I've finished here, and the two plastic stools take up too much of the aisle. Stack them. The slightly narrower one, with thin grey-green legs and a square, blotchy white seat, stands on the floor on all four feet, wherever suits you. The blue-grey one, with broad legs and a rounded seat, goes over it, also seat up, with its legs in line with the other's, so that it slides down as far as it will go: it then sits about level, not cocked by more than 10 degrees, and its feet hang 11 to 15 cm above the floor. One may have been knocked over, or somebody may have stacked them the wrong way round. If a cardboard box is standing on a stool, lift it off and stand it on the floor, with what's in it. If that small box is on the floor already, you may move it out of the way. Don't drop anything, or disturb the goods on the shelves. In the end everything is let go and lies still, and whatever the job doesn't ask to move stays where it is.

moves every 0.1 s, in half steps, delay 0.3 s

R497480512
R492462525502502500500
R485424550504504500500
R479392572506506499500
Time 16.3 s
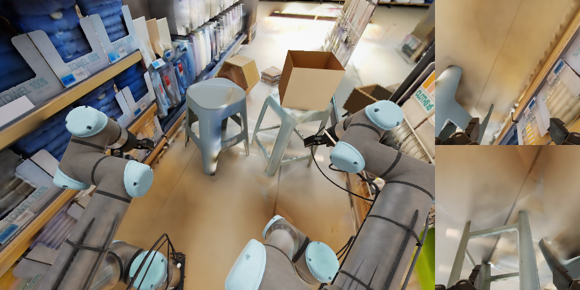C547 R601634375497587549400499495088 L420632367498587549400501493087

R474368589506508497500
R469354599508508497500
R476386581506506497500
R474384583506506499500
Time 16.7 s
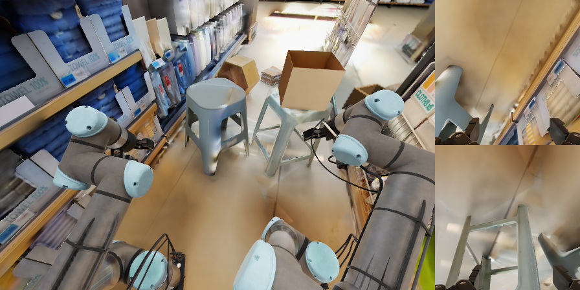C547 R599624382498586550400500497088 L420632367498587549400501493087

R472380587506508499500
R467368598508508499500
R464358606508510497500
R472390583506508497500
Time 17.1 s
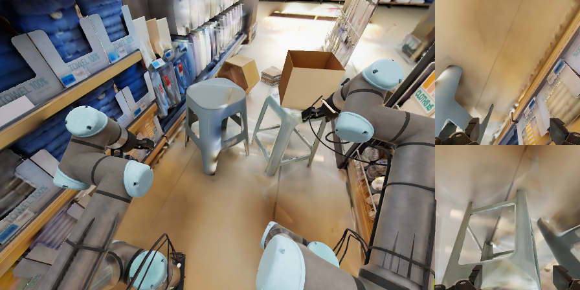C547 R596609392500585553400501499088 L420632367498587549400501493087

R468388587508508497500
R467386594508508499500
R462380608510510499500
R459374620510510499500
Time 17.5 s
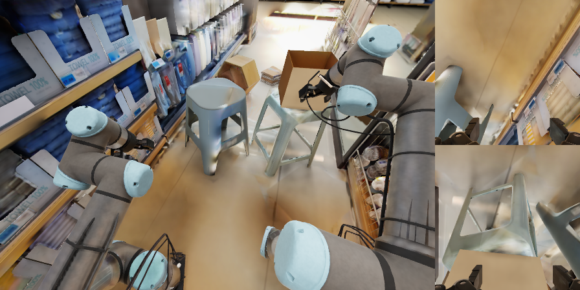C547 R592593403503583555400501503088 L420632367498587549400501493087

R464398606508510499500
R470424587506508499500
R476448569504506500500
R481462556504504500500
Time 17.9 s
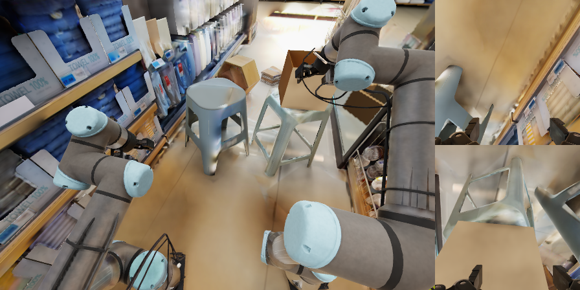C547 R588579416505581558400502507088 L420632367498587549400501493087

R485470548
R486474546502504500500
R488476543
R488480541502504500500
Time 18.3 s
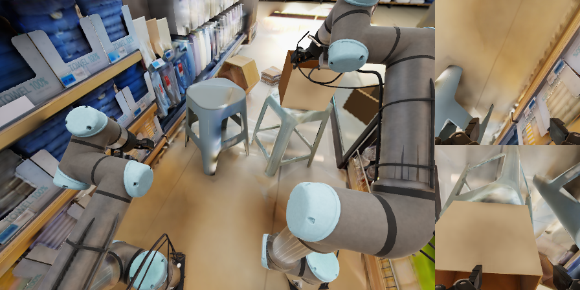C547 R585572424507580560400502509088 L420632367498587549400501493087

R488484541
R488490543502504500500
R488492545
R488496545502504500500
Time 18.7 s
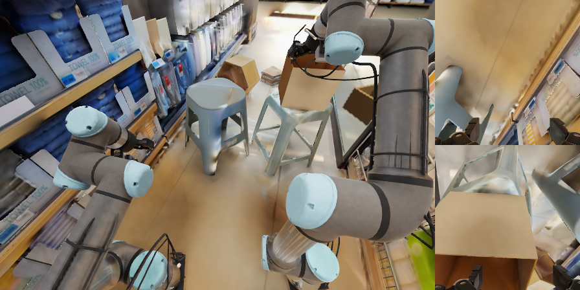C547 R583569429508579560401502511088 L420632367498587549400501493087

R490498543
R490498541502504502500
R492498537
R491498535
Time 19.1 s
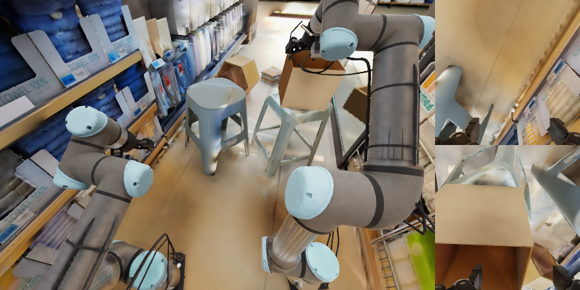C547 R582568434509579561401502512088 L420632367498587549400501493087

R493498531
R493498529
R494500525502502500500
R496500522
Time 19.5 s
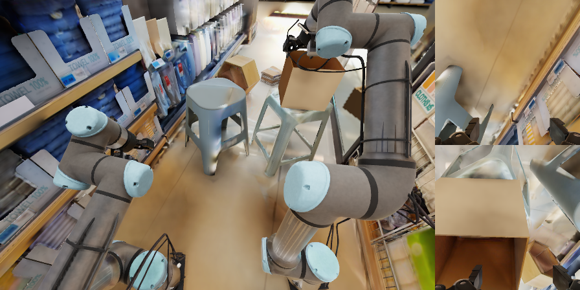C547 R581568439509578561401501513088 L420632367498587549400501493087

R496502520
R496502518
R496502518
R498502516
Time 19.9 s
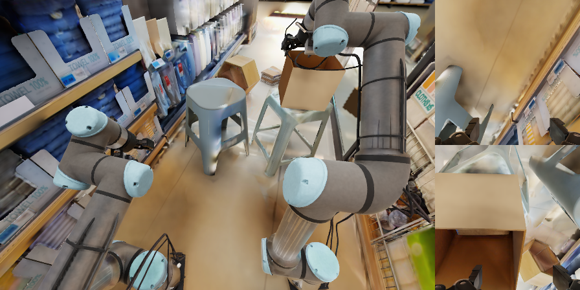C547 R580568441509578562401501514088 L420632367498587549400501493087

R497502514
R497502514500502502500
R497502512
R497502512
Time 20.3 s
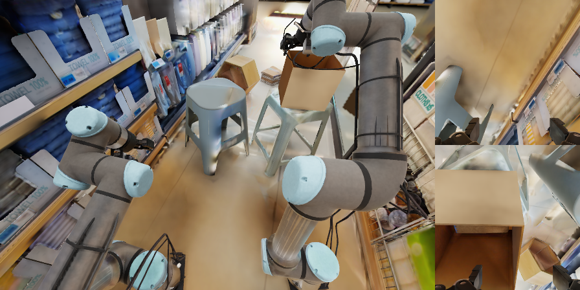C547 R580568443509578562401501514088 L420632367498587549400501493087

R497504510
R499504510
R499504508
R499504508
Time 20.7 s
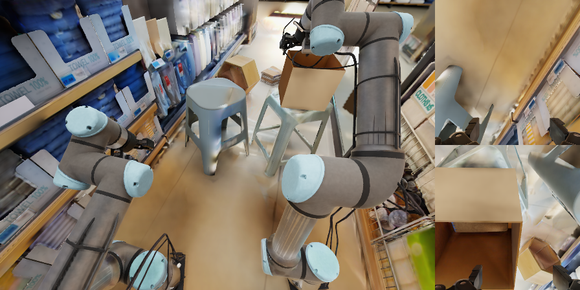C547 R579568445509578562401500514088 L420632367498587549400501493087

R499502508
R499502510
R497502510
R497502510
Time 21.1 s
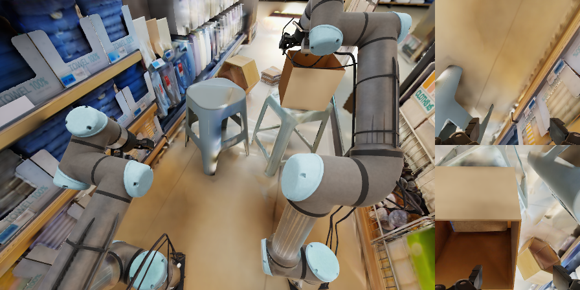C547 R579568446509578562401500515088 L420632367498587549400501493087

R497504508
R499504506
R500502504
R500502504
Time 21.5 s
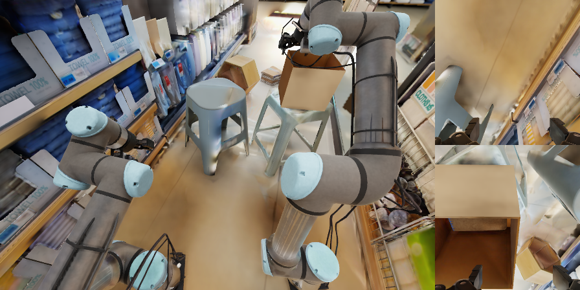C547 R579568447509578562401500515088 L420632367498587549400501493087

hold
hold
hold
hold
hold
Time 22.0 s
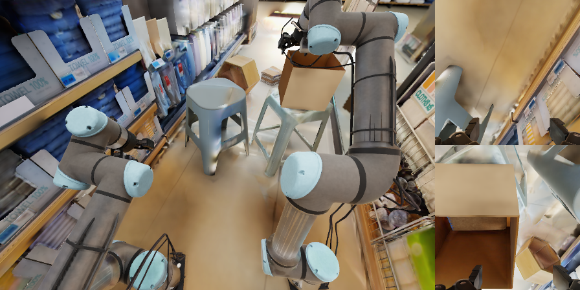C547 R579568447509578562401500515088 L420632367498587549400501493087

hold
R501510506500502500460
R501520512502502500460
R504526516502502500460
R504530520
R504528520502500500461
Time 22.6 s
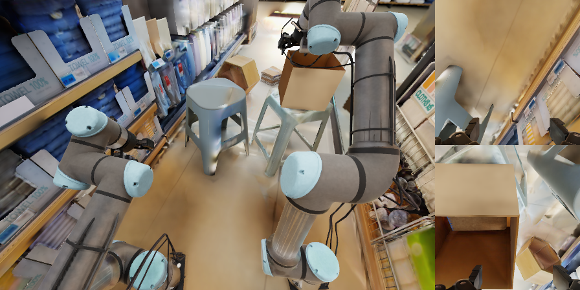C547 R579569448509578562401500515088 L420632367498587549400501493087

R504528520500500500475
R504526520500500500488
R504524518500500500488
R504522518
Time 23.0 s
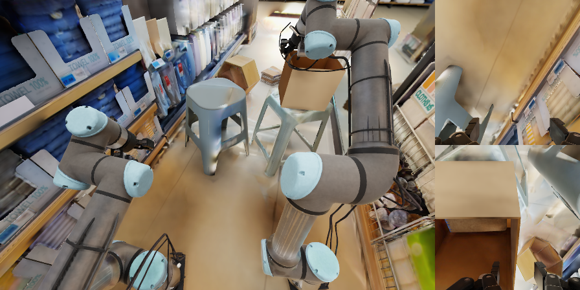C547 R579573451510578562401500516047 L420632367498587549400501493087

R504522518
R504520516
R503518514
R503516512
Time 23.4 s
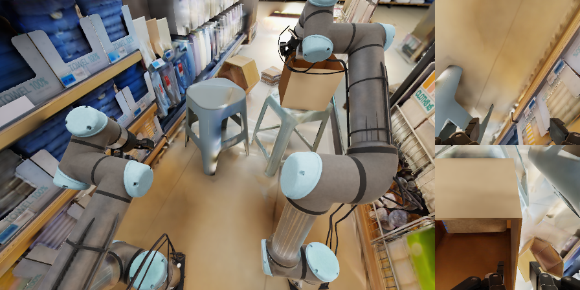C547 R579576453510578562401500516035 L420632367498587549400501493087

R503514512
R503514510
R503512510
R503512510
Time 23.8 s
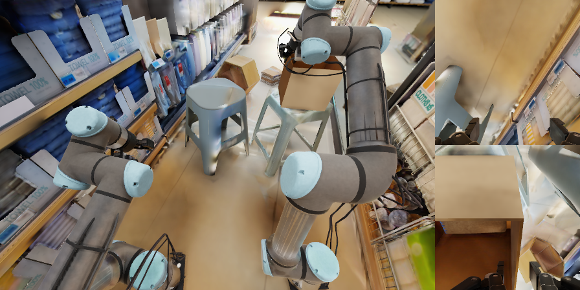C547 R580578454510578562401500516035 L420632367498587549400501493087

R503510508
R503510508
R503508508
R503508508
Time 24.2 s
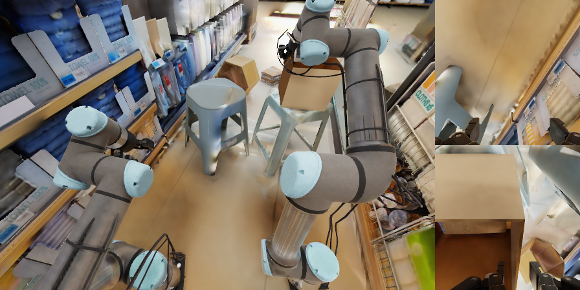C547 R580579455510578562401500516035 L420632367498587549400501493087

R503508506
R503508506
R503508506
R505508506
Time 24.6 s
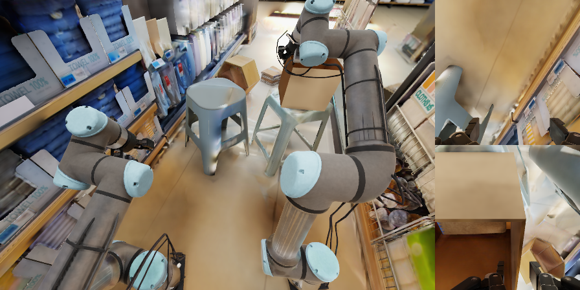C547 R580580456510578562401500516035 L420632367498587549400501493087

R503506506
R503506506
R503506506
R503506506
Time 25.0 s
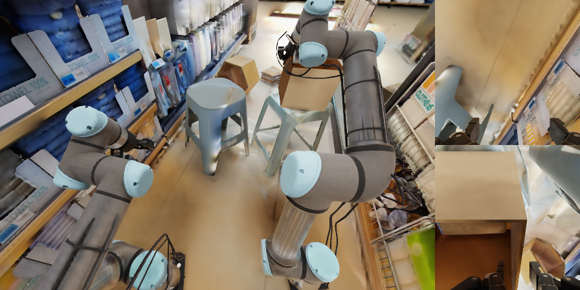C547 R580581456510578562401500516035 L420632367498587549400501493087

R502506504
R502504504
R502504502500500500465
R502502502500500500465
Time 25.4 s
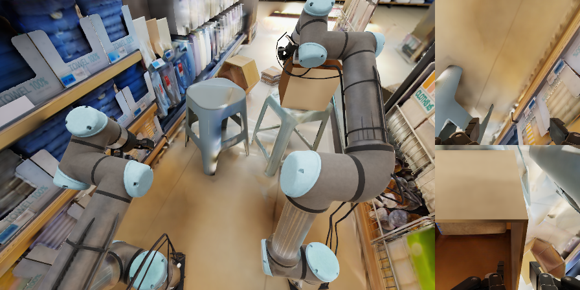C547 R580581457510578562401500516035 L420632367498587549400501493087

R502502502500500500465
hold
R502502502500500500478
R500500502500500500492
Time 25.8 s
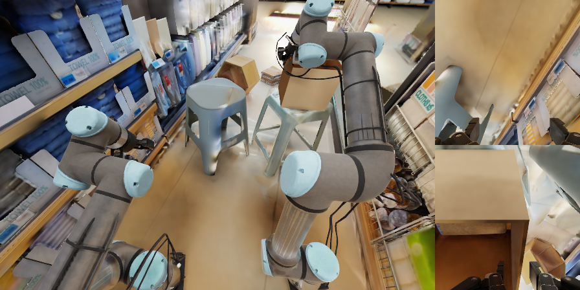C547 R580582457510578562401500516023 L420632367498587549400501493087

hold
hold
R502488496
R503474494500502500497
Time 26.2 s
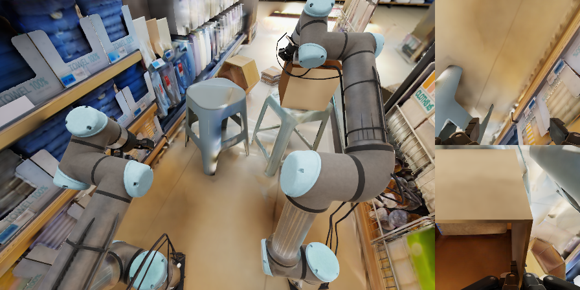C547 R580582457510578562401500516004 L420632367498587549400501493087

R515446464502510500497
R526420437504516498497
R541404402506524497497
R552394374506530495497
R542414393506526497497
R536438410504522498497
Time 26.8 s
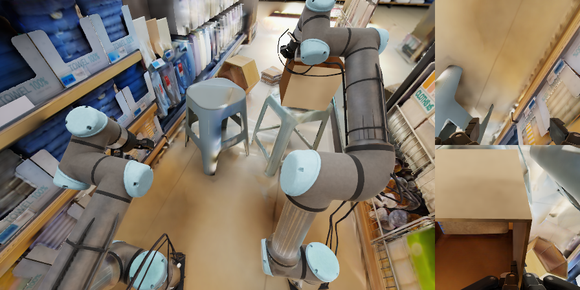C547 R582576453513578562402500520004 L420632367498587549400501493087

R528460431504516498497
R522474442504514498497
R521484446502512498497
R521488448502512498497
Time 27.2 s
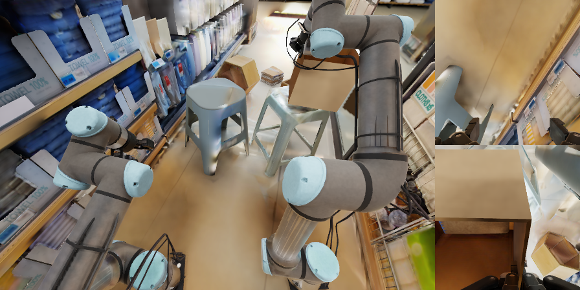C547 R587567442519576562404501529004 L420632367498587549400501493087

R519488450504512498497
R519488450504512500497
R519488450504512500497
R519490450504512500497
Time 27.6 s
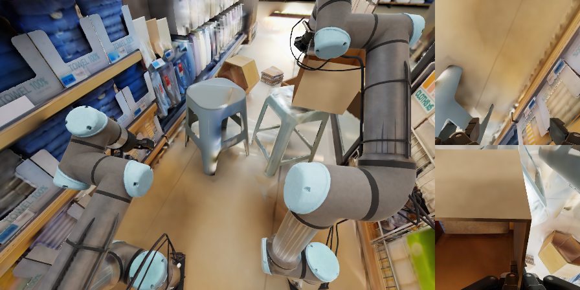C547 R590566436523576561406502534004 L420632367498587549400501493087

R519494450502512498497
R519496450502512498497
R519498450502512498497
R519500450504512498497
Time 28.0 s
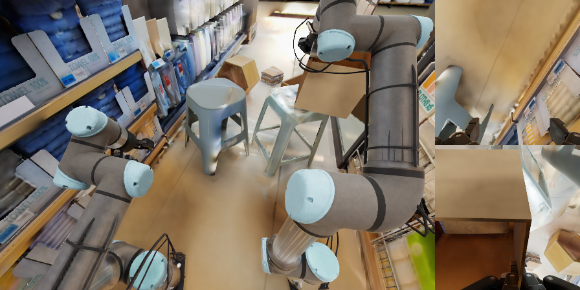C547 R592565431526575561408501538004 L420632367498587549400501493087

R521500450504512498497
R521500450504510500497
R521500450504510500497
R519502452502510500497
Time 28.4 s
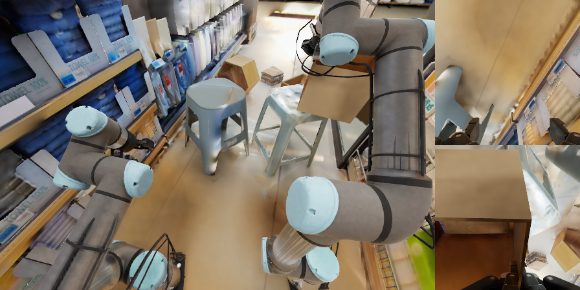C547 R594565425530575560410502543004 L420632367498587549400501493087

R519506452502512498497
R517510452502512498497
R518512454502512498497
R518514454504510498497
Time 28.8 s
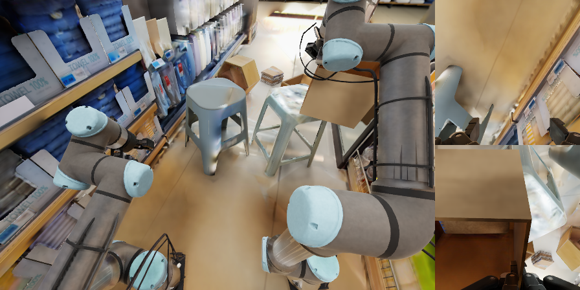C547 R597566419533574559412502547004 L420632367498587549400501493087

R518514454504510500497
R518514454504510500497
R518514454504510500497
R514510462502508500497
